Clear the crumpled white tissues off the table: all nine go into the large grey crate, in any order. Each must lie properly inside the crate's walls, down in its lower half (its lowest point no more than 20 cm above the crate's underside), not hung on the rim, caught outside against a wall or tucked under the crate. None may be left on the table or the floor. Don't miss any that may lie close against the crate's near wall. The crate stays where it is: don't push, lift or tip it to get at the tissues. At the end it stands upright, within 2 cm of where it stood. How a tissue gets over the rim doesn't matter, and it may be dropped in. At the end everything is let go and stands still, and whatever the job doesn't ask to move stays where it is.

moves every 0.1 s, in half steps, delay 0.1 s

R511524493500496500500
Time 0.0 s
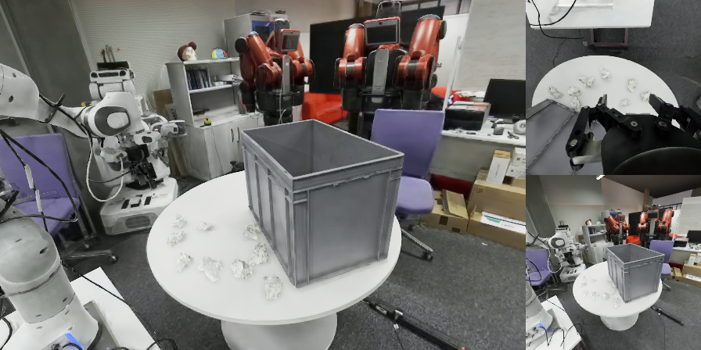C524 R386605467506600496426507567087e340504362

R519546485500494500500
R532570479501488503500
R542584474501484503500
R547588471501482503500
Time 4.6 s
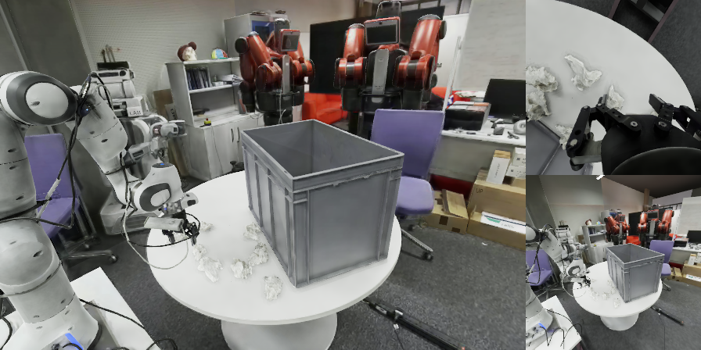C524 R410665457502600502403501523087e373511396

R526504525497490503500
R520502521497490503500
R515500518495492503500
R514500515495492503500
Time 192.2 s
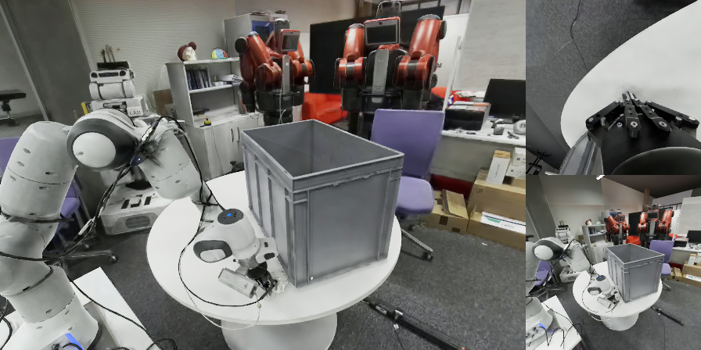C524 R492682408525596508424515563000e412532387

R505502497
R505502497
R505502497
R505502497
R504502499
R504502499
R504502501
R502504501
R502504501
R500504500
hold
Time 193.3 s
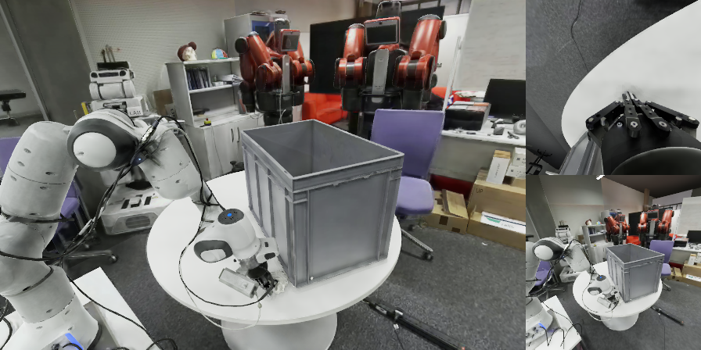C524 R492682408526596508424515563000e412532387

hold
hold
hold
R496484499500500500540
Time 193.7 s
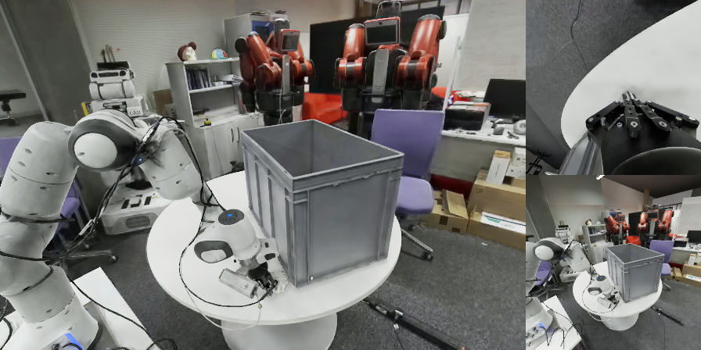C524 R492682408526596508424515563000e412532387

R492468498500500500540
R487446496500500500540
R478424495500500500540
R467400491500500500540
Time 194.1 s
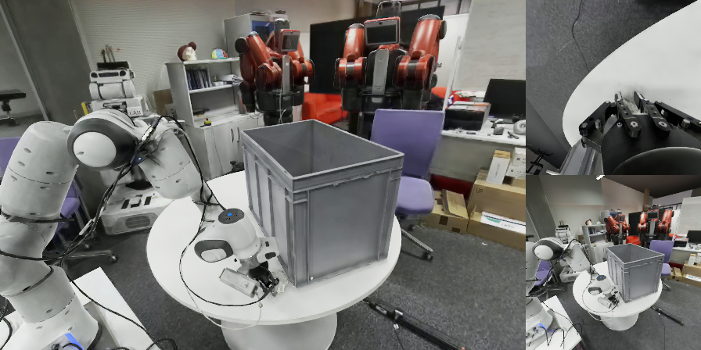C524 R493681408527596508424516563036e411531387

R453386489501500503540
R451406488501500504531
R453434489501498504517
R459462489
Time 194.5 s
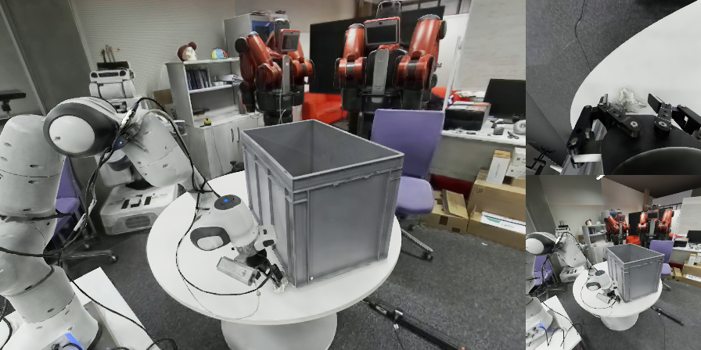C524 R492669408527596508424516563085e404524387

R465482491
R471490493
R475488494
R480486496
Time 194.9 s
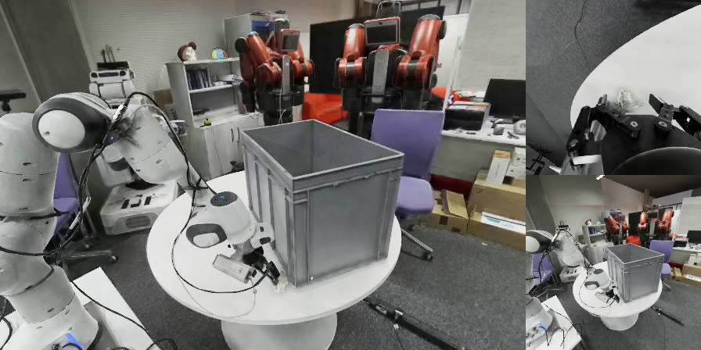C524 R490667407526596508424515563087e402522386

R487484496
R490486497
R496492499
hold
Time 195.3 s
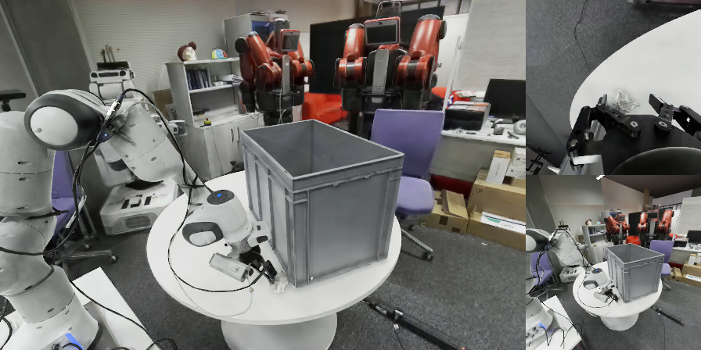C524 R488665407526596508423515562087e400520385

R503504499
R504506499
R504506499
R504506499
R504506501
R504506501
R504506501
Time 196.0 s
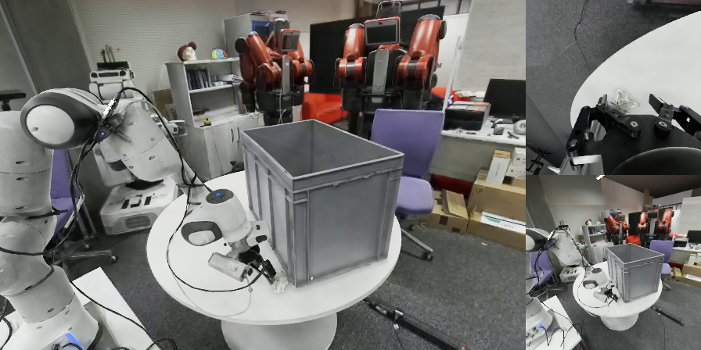C524 R487665406526596508423515563087e399519385

R503506503
R503506503
R503506503
R503506503
R505504504
R505502504
R507500504
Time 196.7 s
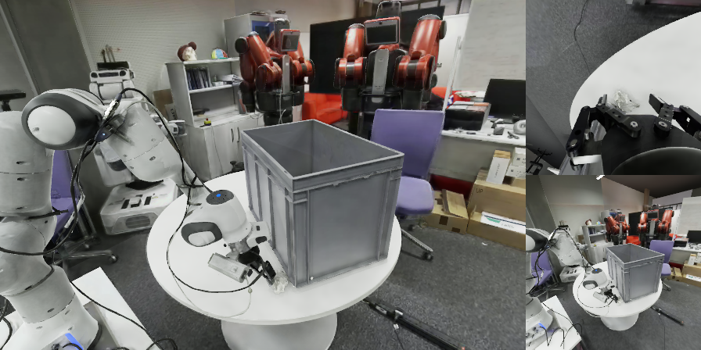C524 R487665406525596508423515563087e399520385

R508500502
R506500502
hold
hold
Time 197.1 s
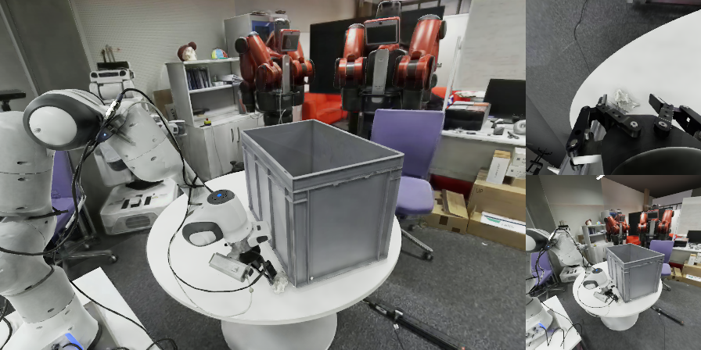C524 R488665407526596508423515563087e400520385

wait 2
R508500515506514494500
R515500530510524489500
R514502530509524490500
R511506531514528490500
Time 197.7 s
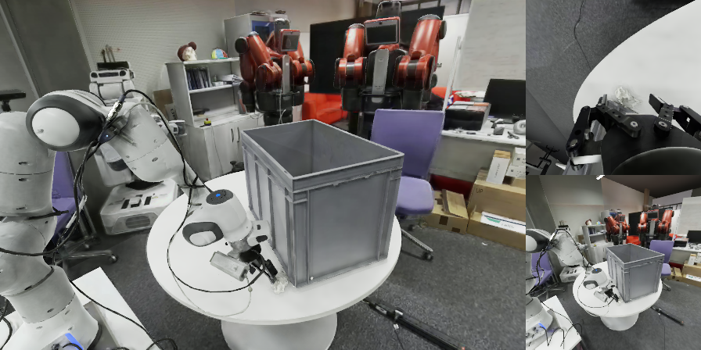C524 R489665409529595509428516567087e400521385

R514504530516530490500
R513502525514528490500
R513502519511524493500
R512502514510520495500
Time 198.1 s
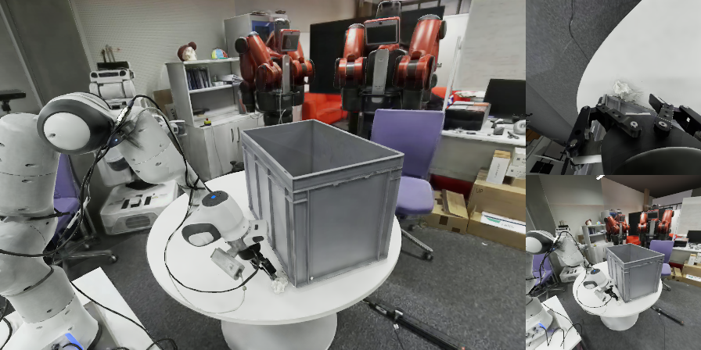C524 R491666414535593512438514577087e402522386

R510502514510518495500
R510502516510518495500
R510502514508518494500
R508502513508516494500
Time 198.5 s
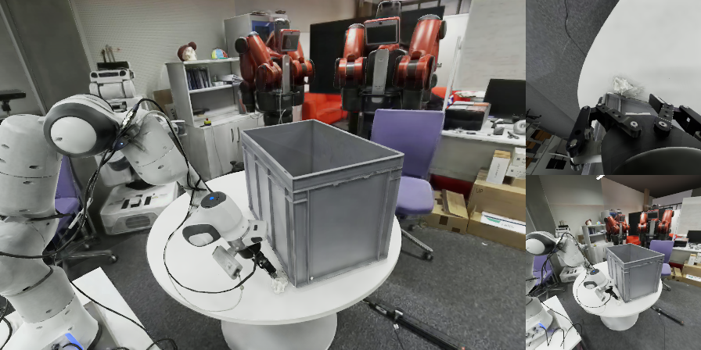C524 R493666416539591513444512582087e404524386

R505502510506512496500
R503502505503508497500
R501502498501506498500
R501500496
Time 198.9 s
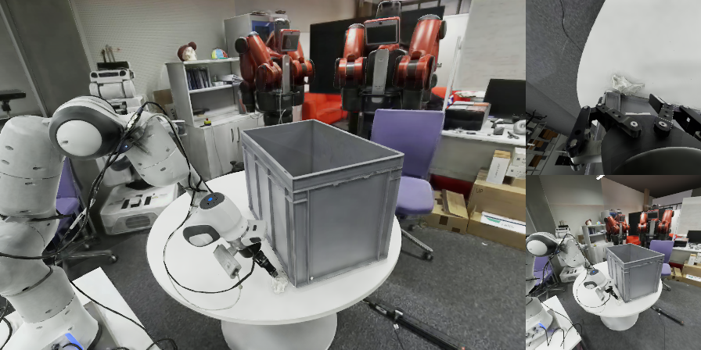C524 R494666418541590514448511585087e405525387

R499500496
hold
hold
hold
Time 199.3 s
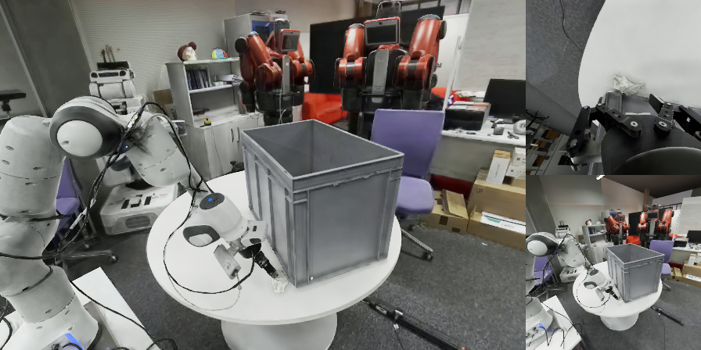C524 R494666417541590513450510586087e405525387

hold
hold
hold
R499500496
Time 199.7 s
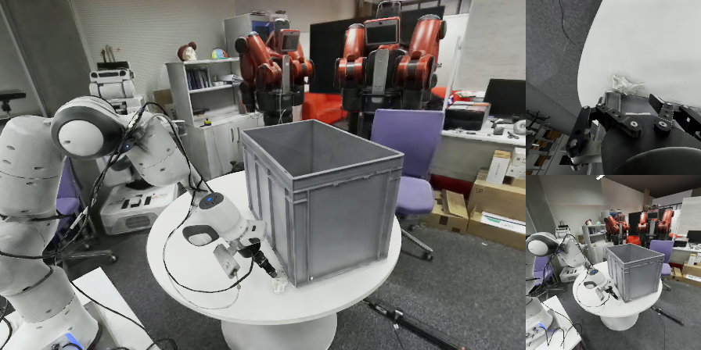C524 R494666418542590513451510586087e405525387

R502500494
R501500496
R501500496
hold
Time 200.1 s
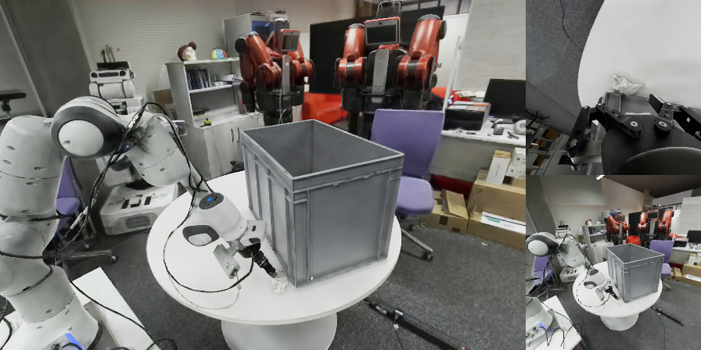C524 R494666418542590513450511586087e405525387

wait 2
R499506502
R501514503
R501522503
R503522503
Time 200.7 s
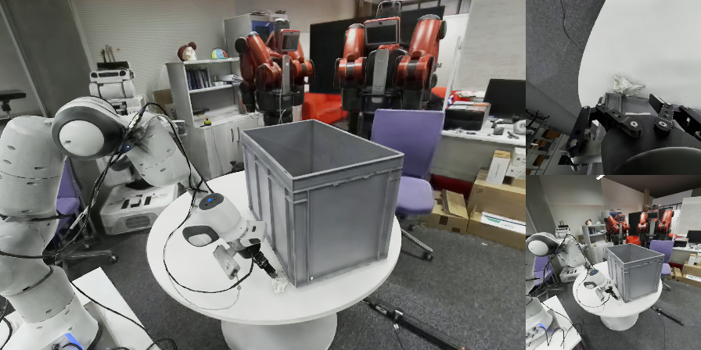C524 R493667417542590513450511586087e406526388

R508524507
R512524508
R513526511
R513522511
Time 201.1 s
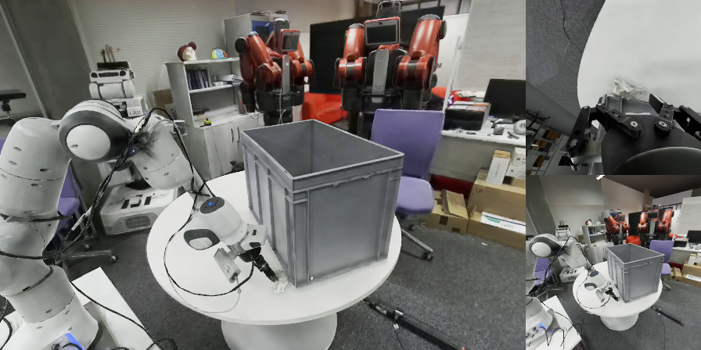C524 R494670417541590512450511586087e408528388

R513522513
R513522513
R515524513
R513520513
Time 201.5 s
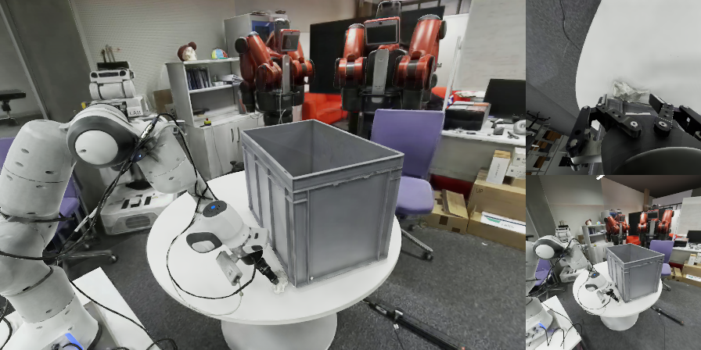C524 R495674417541590512451511586087e410531389

R515522513
R515522513
R514522515
R514520515
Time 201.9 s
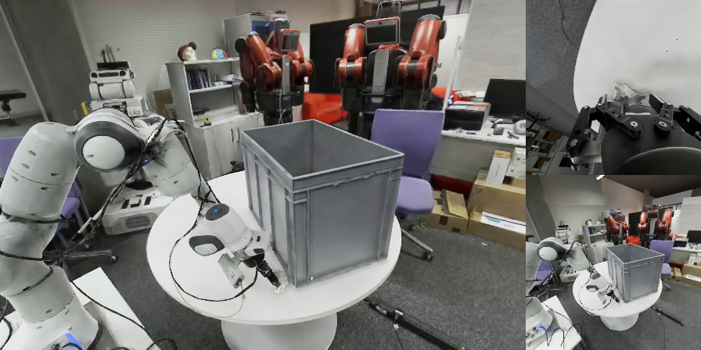C524 R496677418541590511451512586087e412533389

R514520515
R515518513
R513518513
R513518513
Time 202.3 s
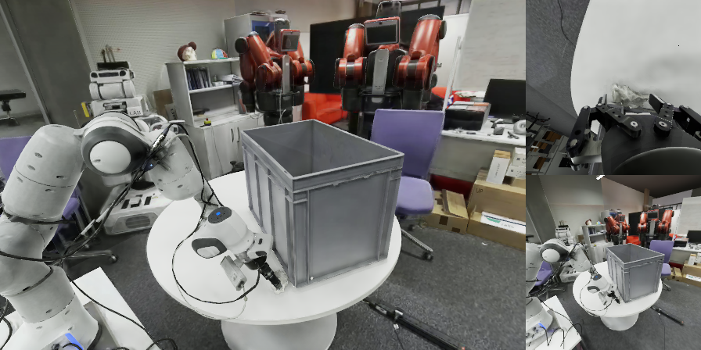C524 R497680418541590511451512586087e414536390

R513516513
R511512512
R510506509
R508502509
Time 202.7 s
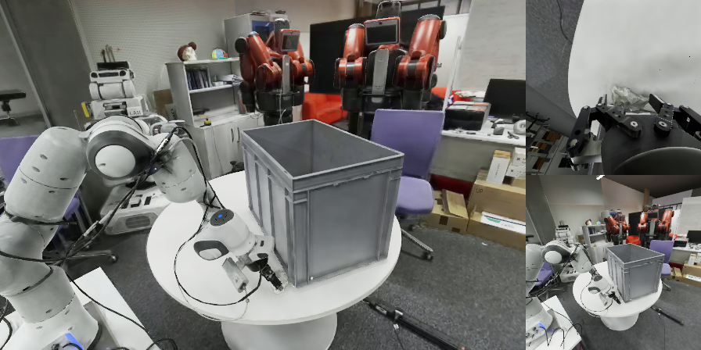C524 R498682419541590511451512586087e416538390

R506500508
R504498508
R504498508
R503500505
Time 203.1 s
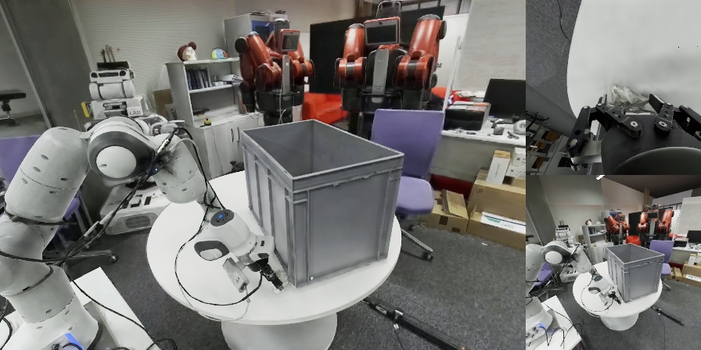C524 R499682419542590512450512586087e416538390

R503500503
hold
hold
hold
